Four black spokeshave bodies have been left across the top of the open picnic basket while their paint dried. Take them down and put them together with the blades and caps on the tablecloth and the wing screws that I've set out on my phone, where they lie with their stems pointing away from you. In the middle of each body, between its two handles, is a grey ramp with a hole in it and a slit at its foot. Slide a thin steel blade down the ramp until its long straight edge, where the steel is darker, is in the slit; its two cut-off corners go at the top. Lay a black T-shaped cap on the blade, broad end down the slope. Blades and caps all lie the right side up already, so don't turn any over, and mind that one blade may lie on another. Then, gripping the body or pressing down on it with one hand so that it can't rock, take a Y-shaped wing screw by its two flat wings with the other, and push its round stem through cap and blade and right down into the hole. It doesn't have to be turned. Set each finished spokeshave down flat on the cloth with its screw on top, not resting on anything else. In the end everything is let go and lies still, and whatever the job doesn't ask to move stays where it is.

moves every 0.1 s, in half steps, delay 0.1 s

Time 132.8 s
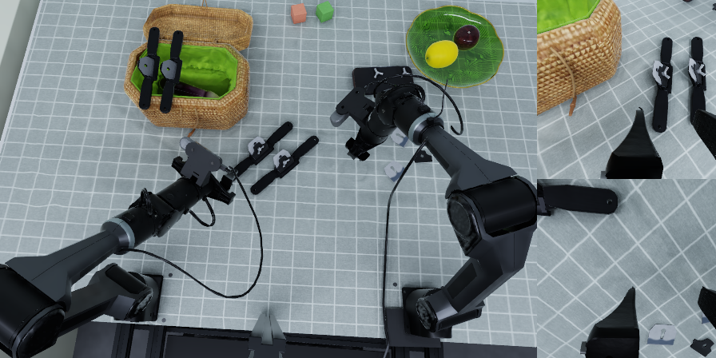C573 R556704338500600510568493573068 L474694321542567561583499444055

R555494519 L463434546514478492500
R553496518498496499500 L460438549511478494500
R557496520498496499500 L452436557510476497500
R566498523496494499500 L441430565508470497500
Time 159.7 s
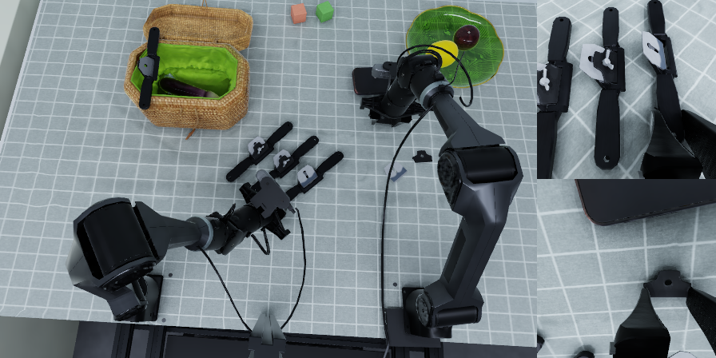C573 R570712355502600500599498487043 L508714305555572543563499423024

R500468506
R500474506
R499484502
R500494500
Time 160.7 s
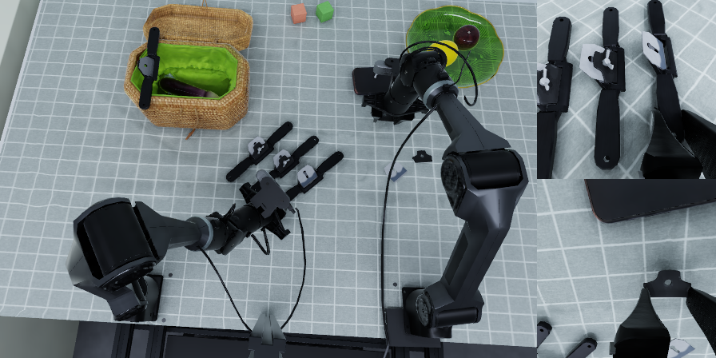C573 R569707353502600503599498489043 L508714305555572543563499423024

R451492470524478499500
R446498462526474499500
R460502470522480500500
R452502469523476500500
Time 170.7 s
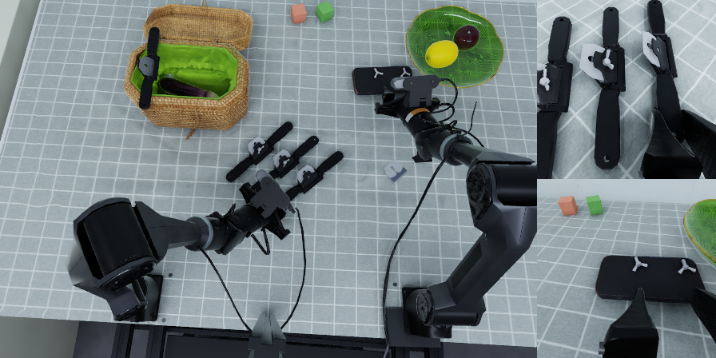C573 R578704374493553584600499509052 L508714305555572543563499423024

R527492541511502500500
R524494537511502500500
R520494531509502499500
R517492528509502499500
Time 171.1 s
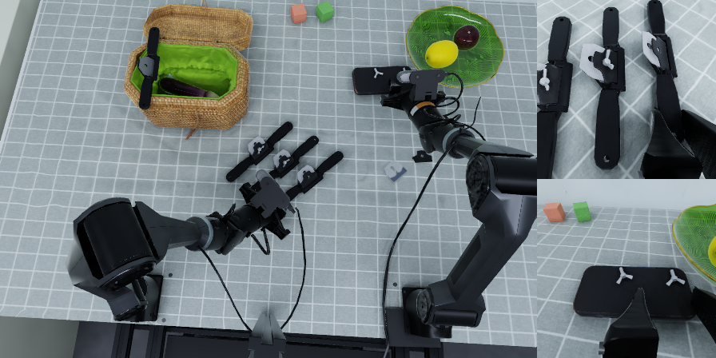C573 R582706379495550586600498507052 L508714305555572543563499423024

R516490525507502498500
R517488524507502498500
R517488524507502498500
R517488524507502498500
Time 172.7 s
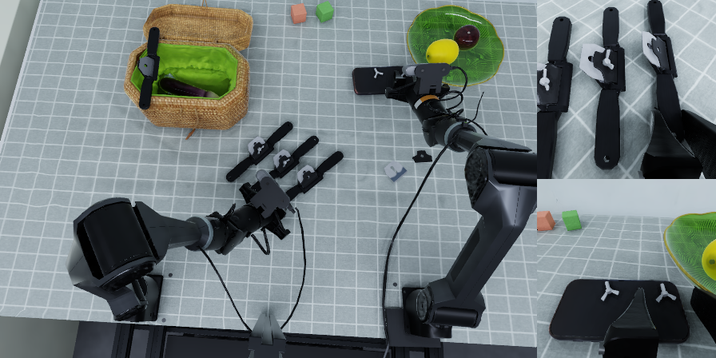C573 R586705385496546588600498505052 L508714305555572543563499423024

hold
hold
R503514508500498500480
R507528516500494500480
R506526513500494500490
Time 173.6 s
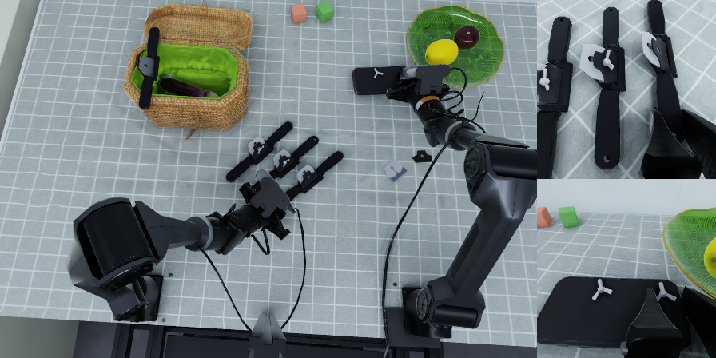C573 R587710387494545589600499508032 L508714305555572543563499423024

R497512497
R497510497
R497510497
R497510497
R497510497496500499484
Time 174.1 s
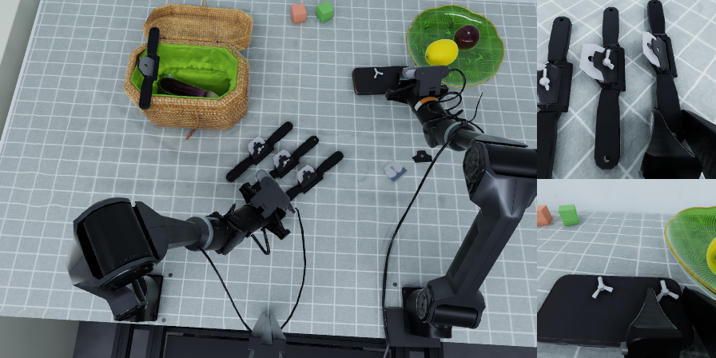C573 R587710387493545589600498508032 L508714305555572543563499423024

R497508497498500499484
R499508497498500499492
R499508497497500501494
R501508496497500501494
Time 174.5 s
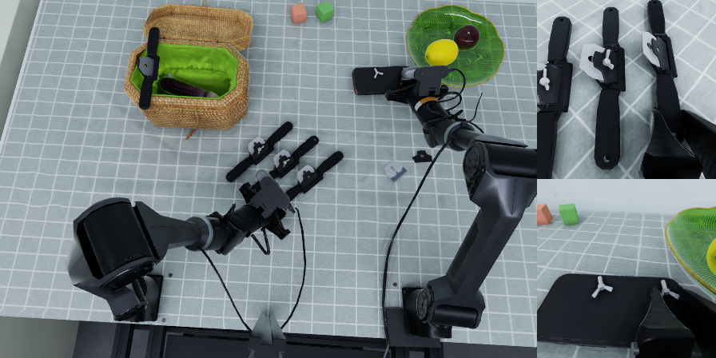C573 R587710387494545589600498508023 L508714305555572543563499423024

R500508496497500501494
R499496497498500499504
R498486499
R501478492
R502472484
R503472486
R500476494
R498480499
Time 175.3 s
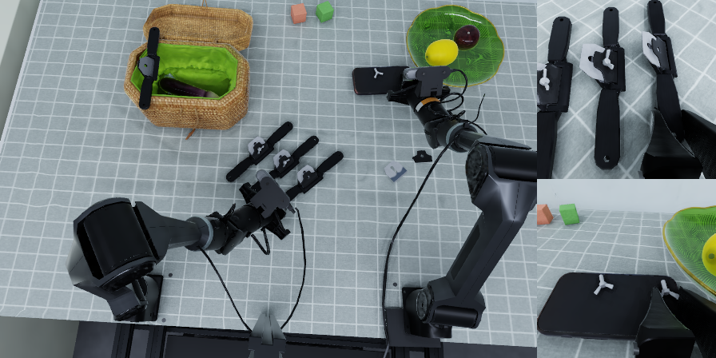C573 R587709385494546588600498508023 L508714305555572543563499423024

R498484499
R498484499
R500484500
R500486500
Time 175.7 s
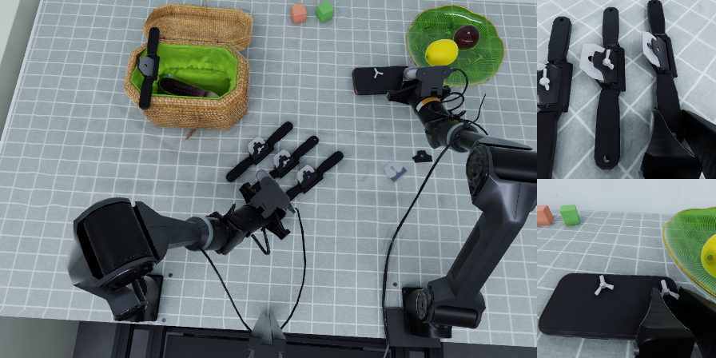C573 R587708385494546588600498508023 L508714305555572543563499423024

R500492500
hold
hold
hold
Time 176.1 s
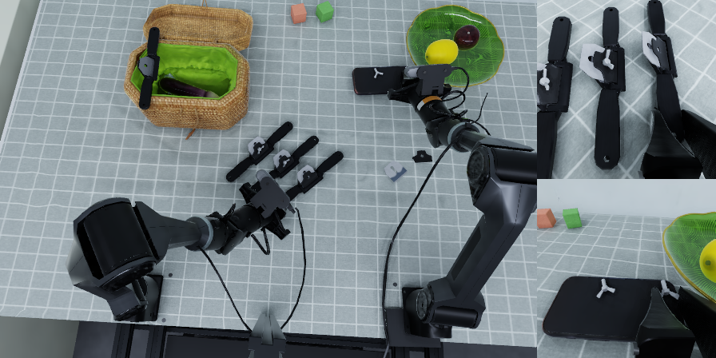C573 R587707385494546589600497508022 L508714305555572543563499423024

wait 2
R482484480494500498500
R466470461487498495500
R453460450483498493500
R461470463489498496500
R458486458487496495500
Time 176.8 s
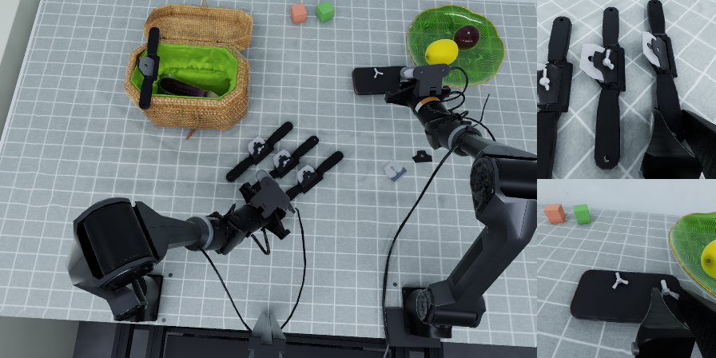C573 R582701379494551586599495510022 L508714305555572543563499423024

R453500450482496495500
R445504438477494493500
R454504452482494495500
R455504450482494495500
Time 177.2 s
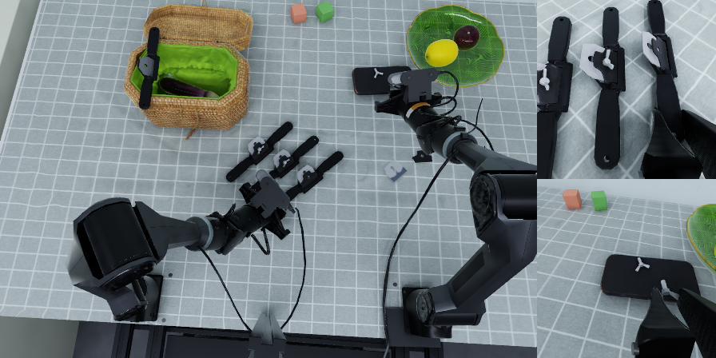C573 R574700371493560580599493514022 L508714305555572543563499423024

R450504446481492495500
R447506437477492493500
R456506453482492495500
R455508450482492495500
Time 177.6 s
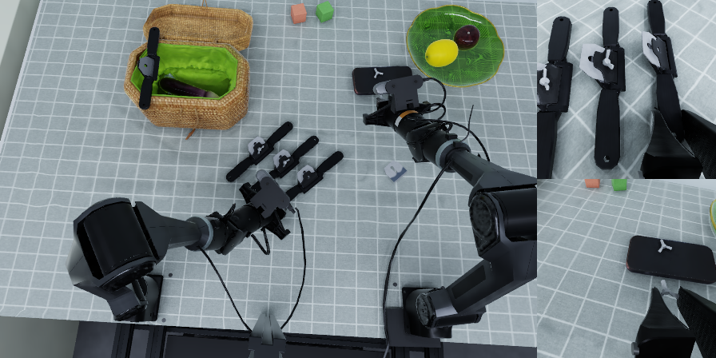C573 R566700362491568573598492519022 L508714305555572543563499423024

R451508444482490495500
R444506435479488494500
R455506450484490496500
R456506448482490495500
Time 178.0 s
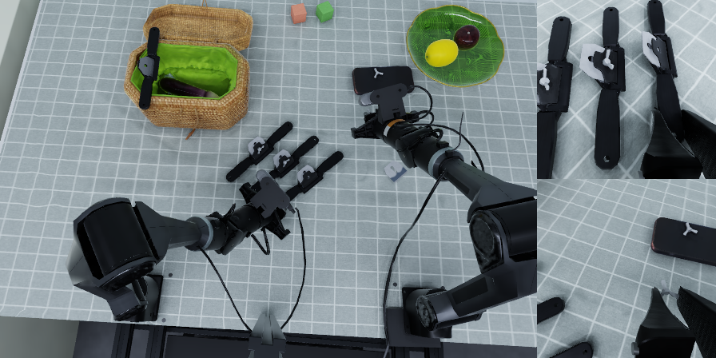C573 R558700352489575565596491527022 L508714305555572543563499423024

R450506442481488495500
R444506435479486494500
R454506448482488497500
R456508448482488497500
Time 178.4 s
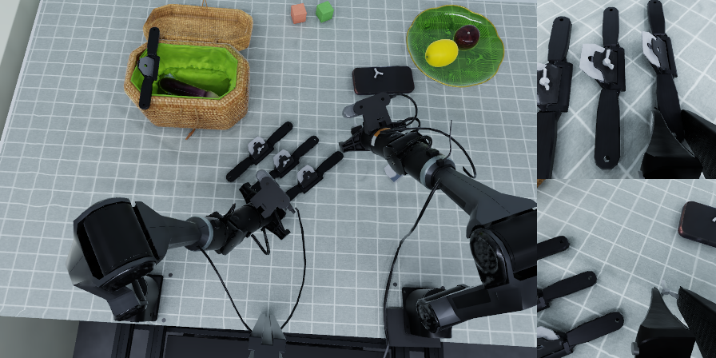C573 R551700343487581557593490535022 L508714305555572543563499423024

R450506442481484495500
R442506433479482494500
R454504448484486496500
R453502450484486496500
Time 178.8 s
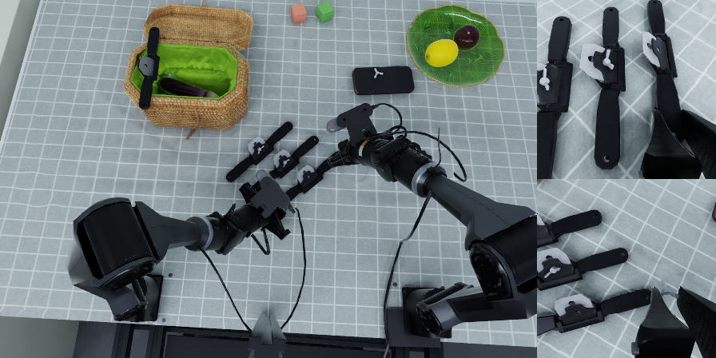C573 R543701334486587547590491544022 L508714305555572543563499423024

R446502445482482495500
R440502438479480494500
R451498455484484496500
R458500460486486497500
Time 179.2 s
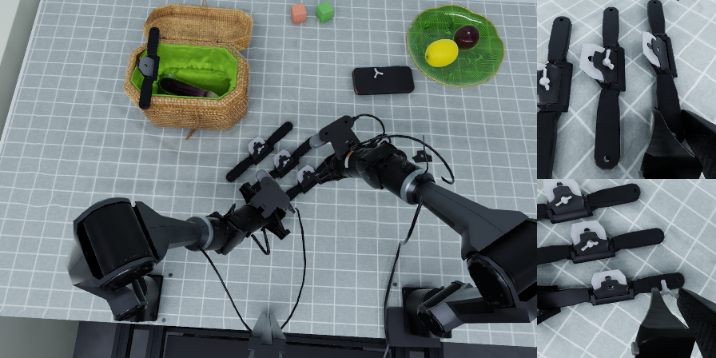C573 R536702324485592536585493553022 L508714305555572543563499423024

R459502463486486497500
R461504463486488497500
R463506468486488497500
R470508473486490497500
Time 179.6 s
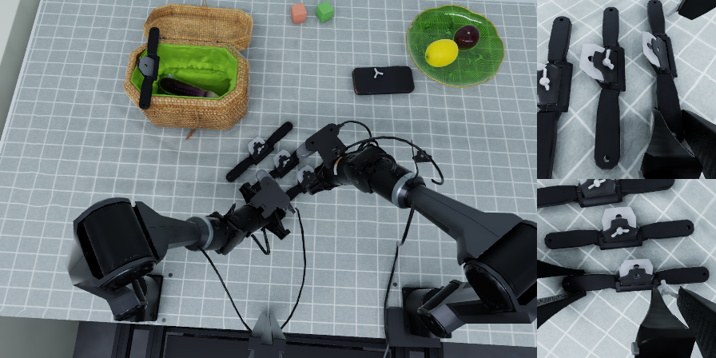C573 R530702318485594529580494559022 L508714305555572543563499423024

R475508477489492496500
R482508485493494497500
R482510495
R484514502
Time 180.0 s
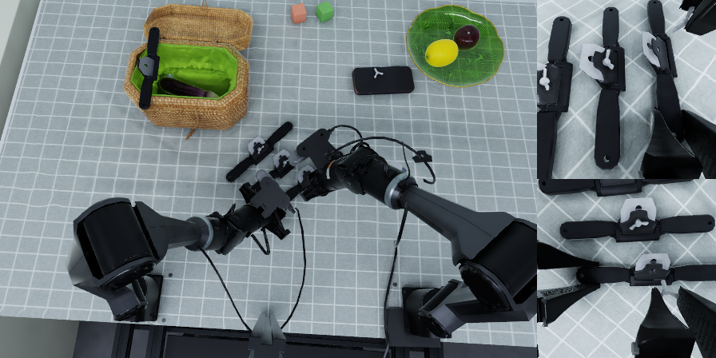C573 R527702315486596525578495563022 L508714305555572543563499423024

R483514504
R483514506
R482514508
R482512508
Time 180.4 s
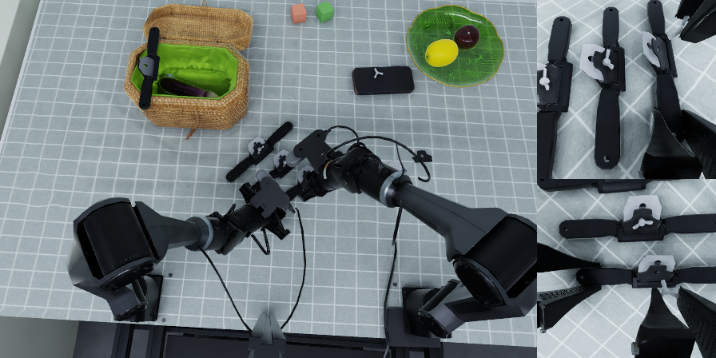C573 R527704315487596523577495563022 L508714305555572543563499423024

R484508509
R484506509
R486504508
R486502508
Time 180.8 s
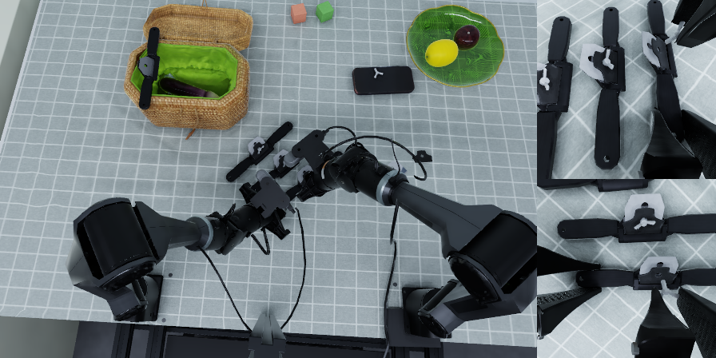C573 R526705315487597522577495563022 L508714305555572543563499423024

R487502506
R487502506
R490502505
R492502503
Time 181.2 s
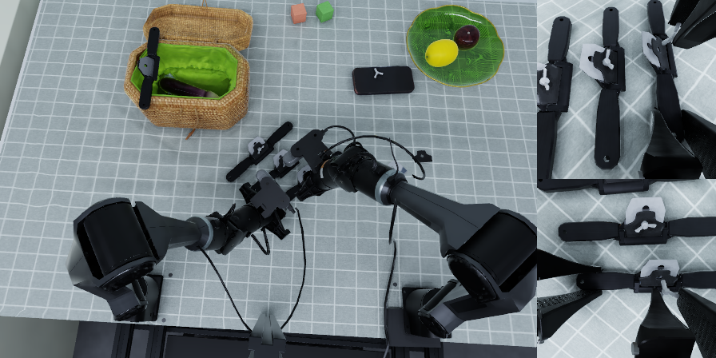C573 R525705316487596523577496564022 L508714305555572543563499423024

R496500500
hold
hold
hold
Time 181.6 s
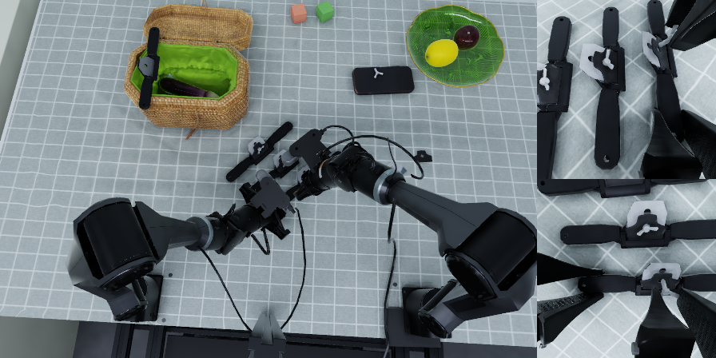C573 R524705316486596523577496563022 L508714305555572543563499423024

hold
hold
hold
R499500502
hold
R499502502
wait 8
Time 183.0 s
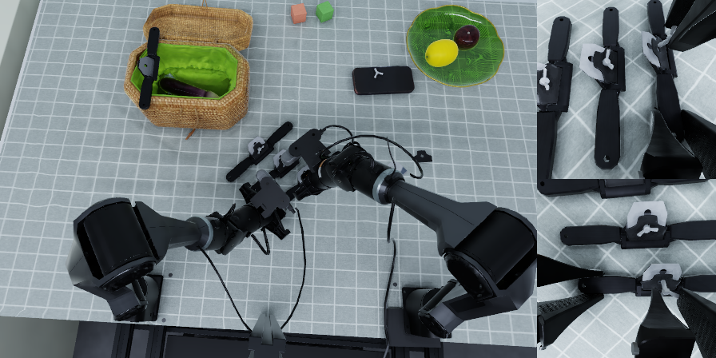C573 R524706316486596523577496563022 L508714305554572543563499423024

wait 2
R500504500
R500506500
R501508498498500499500
R503510497496500499500
R504512495
R504512495497500497500
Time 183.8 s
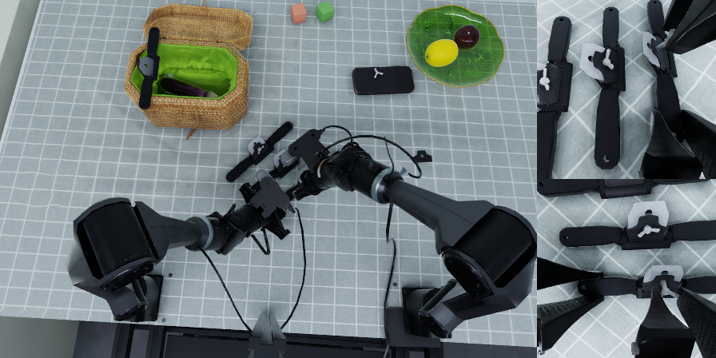C573 R524707316486596523578497563022 L508714305554572543563499423024

R504512495
R504510495
R504510495
R504510495
R505510498
R505508498
R503508497
R503508497
R503506497
R503506497
R503506497
R503506497
R503506497
R503506497
R503506497
R503506497
R503504497
R503506497
R503500497
R503494497
R503488497
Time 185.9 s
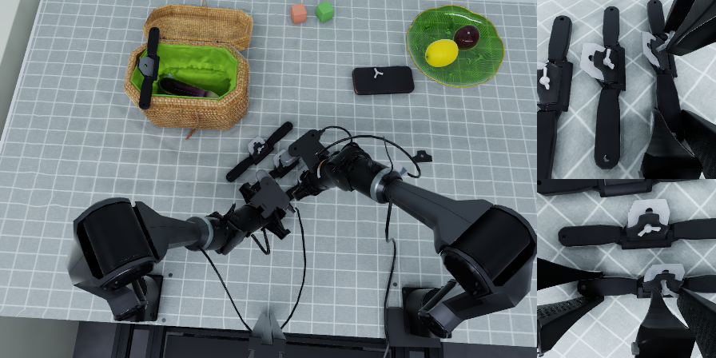C573 R524707316486597522578497563022 L508714305554572543563498423024

R503484499
R502486501
R499486502
R499488504
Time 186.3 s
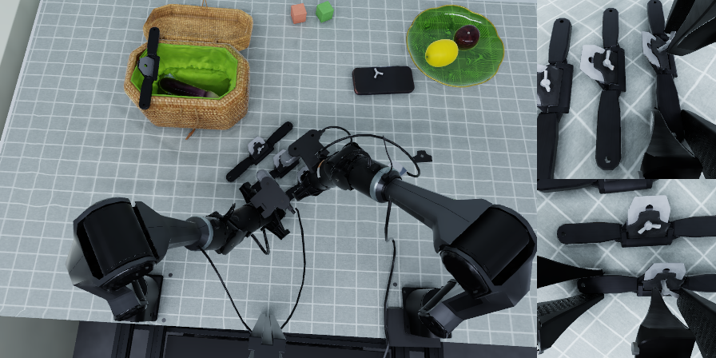C573 R524707316487597521578497563022 L508714305554572543563500422024

R499488504
R499488504
R499488504
R499488504
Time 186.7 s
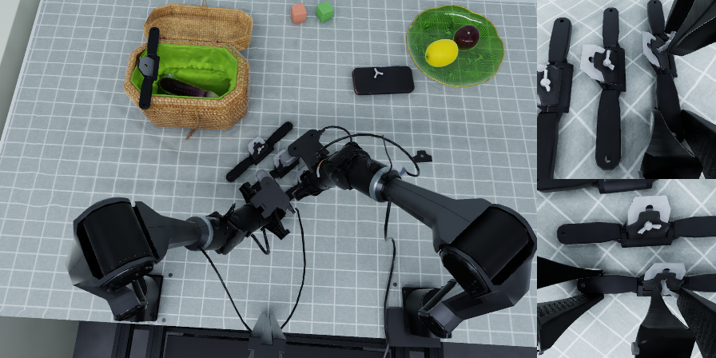C573 R524707316487597521578497563022 L508714305554572543563499422024

R499488504
R499490502
R500492500
R500494500
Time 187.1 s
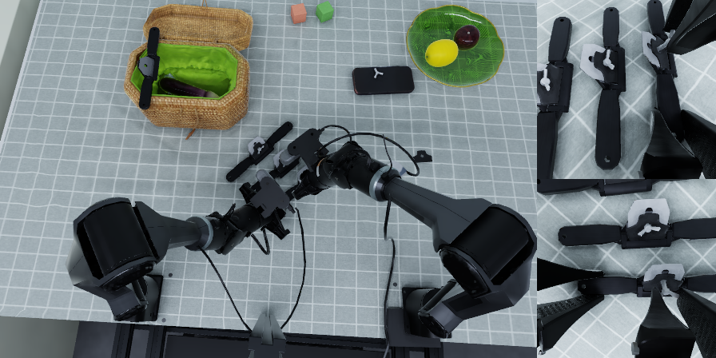C573 R524707316487597521578497563022 L508714305554572543563499422024

R499494502
R499496502
hold
hold
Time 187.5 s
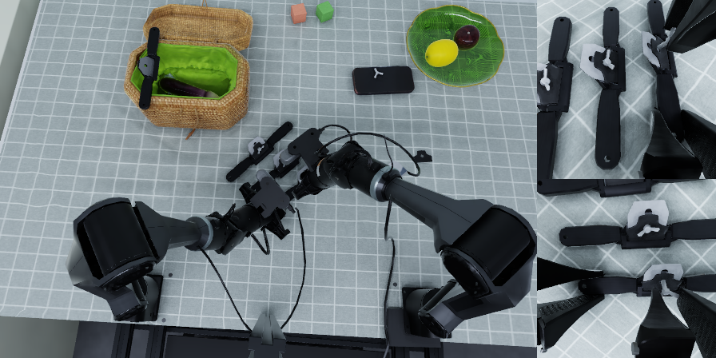C573 R524706316487597521578497563022 L508714305554572543563499423024

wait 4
R502500501
hold
hold
hold
R503502499
R503506499498500499500
R501508498
R501510496496500499500
R501514496
R502516494495500496500
R501516496
R503514497
R503510499
R501508498
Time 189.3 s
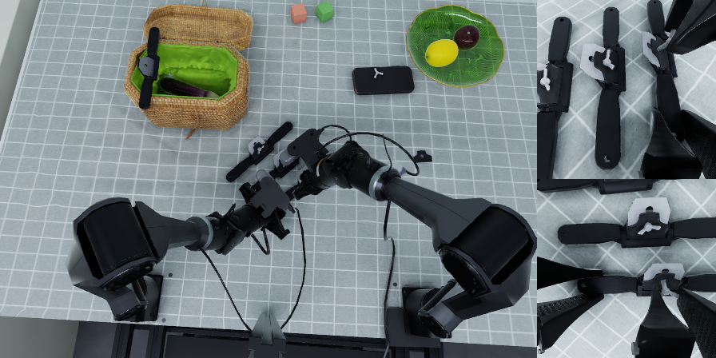C573 R524707316488597520577496563022 L508714305554572543563499423024

R501510498
R501508498
R503508499
R501504498
R501504498
hold
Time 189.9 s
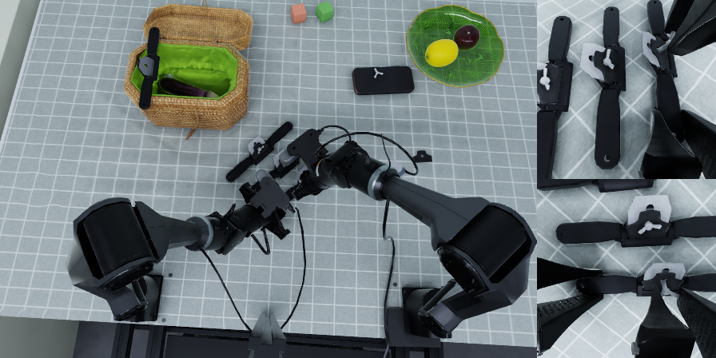C573 R524707316488597520577496563022 L508714305554572543563498423024

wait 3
R502500501
R502498501
R502496501
R501496503
R501496503
R501496503
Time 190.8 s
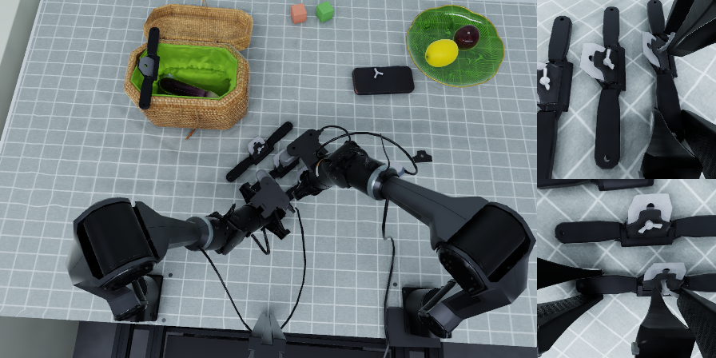C573 R524708316489597519577496563022 L508714305554572543564498423024

R501498503
R499502504
R497504507
R495506509
R495504507
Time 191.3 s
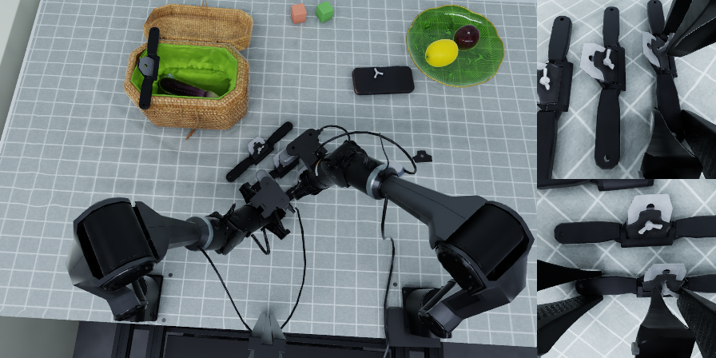C573 R524708316489598519577496563022 L508714305554572543564498423024

R498502506
R499500504
R499500504
R499500504
R499500504
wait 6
R497502503
R494504504
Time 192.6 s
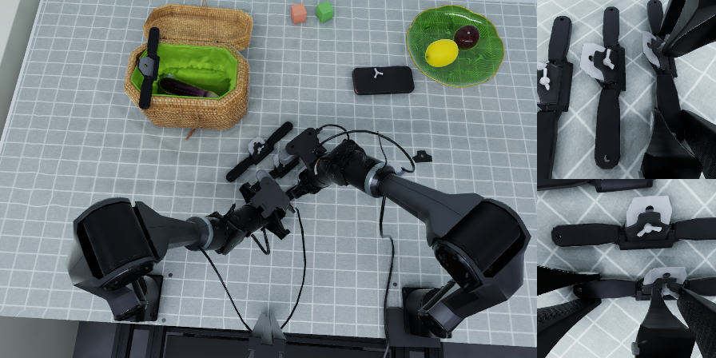C573 R524709317489598519577496563022 L508714305554572543563499423024

R493506506
R493508506
R494504504
R497502503
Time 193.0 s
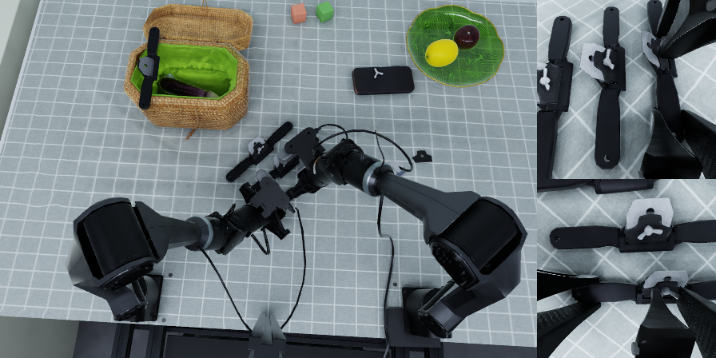C573 R523709318489598519577496563022 L508714305554572543564498423024

R497504503
R497504503
R497502503
R497502503
R497502503
R497502501
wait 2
R497502501499502502514 L501492498
R497502501499502502513 L501486498501502496490
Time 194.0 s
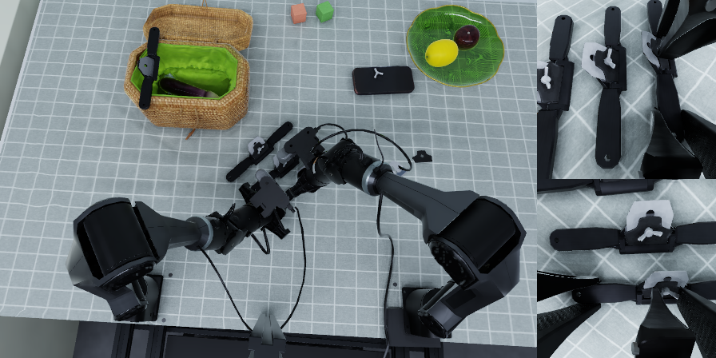C573 R523710318489598519577496563025 L507714305554572544564498423024

R500500500500500500507 L501484498
R501498496 L502480501502500494490
R511476483503500503500 L504482500502500494514
R523456468507500505500 L506484502502500494513
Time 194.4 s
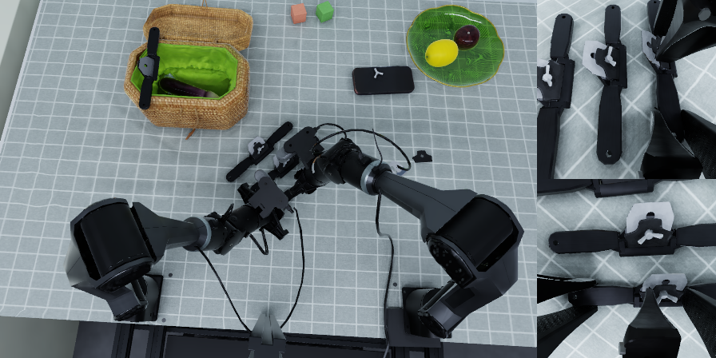C573 R523710318488597519578497563034 L506714305554572543564498423025

R552458477504498500534 L507478503503500493520
R575472490500498494534 L509474505504500491512
R588486500496496488520 L508470507504498491506
R597494499491496486500 L505458504505498487500
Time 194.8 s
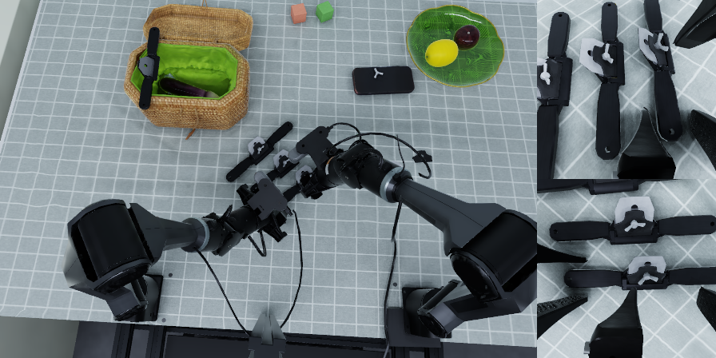C573 R530705318487597523578495563066 L506714304554573542562499421046

R598496495489496485500 L501446503507496483500
R597498495488496487500 L499436502510496480500
R593498493488496487500 L481432521508488479511
R591496492487498489500 L463430539505480481511
